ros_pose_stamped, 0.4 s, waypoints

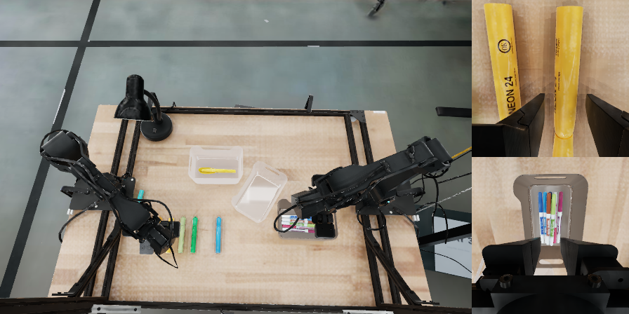R -92 -217 167, 0 0 -100, -100 4 0, 24. L -134 294 17, 1 1 -100, 0 100 1, 29. Camera -321 27 1023, 43 0 -90, 2 -100 1
right_pose: {position: {x: -0.0921, y: -0.2172, z: 0.1674}, orientation: {x: -0.694, y: 0.720, z: 0.001, w: 0.000}}
right_gripper: {position: 0.0240}
left_pose: {position: {x: -0.1336, y: 0.2942, z: 0.0173}, orientation: {x: -0.002, y: 1.000, z: 0.004, w: 0.004}}
left_gripper: {position: 0.0289}

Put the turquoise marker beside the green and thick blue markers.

right_pose: {position: {x: -0.0920, y: -0.2172, z: 0.1675}, orientation: {x: -0.694, y: 0.720, z: 0.001, w: 0.001}}
right_gripper: {position: 0.0242}
left_pose: {position: {x: -0.1146, y: 0.3328, z: 0.0544}, orientation: {x: 0.034, y: 0.996, z: 0.057, w: 0.063}}
left_gripper: {position: 0.0295}
